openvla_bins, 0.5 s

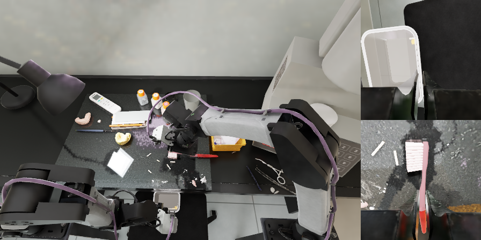R 22 126 699, -28 51 81, 11 -83 55, 9. L -70 353 710, 67 30 68, -12 95 -30, 6. Camera 663, -2 -58 -81

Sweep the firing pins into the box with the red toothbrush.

124 151 112 126 129 130 0 128 128 128 128 128 128 0
